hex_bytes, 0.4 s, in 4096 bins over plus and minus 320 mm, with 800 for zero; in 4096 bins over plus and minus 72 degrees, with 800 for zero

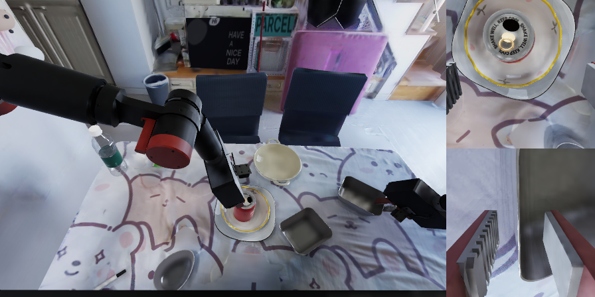R 512 626 311, -15 90 42, -73 -39 57, 25. L 30 467 271, 30 95 9, 26 1 -97, 70. Base. Head 0 49. Camera 671, 0 75 66, 100 0 0

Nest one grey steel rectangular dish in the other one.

803806821800800800A5E800800800800800800000800800800800800
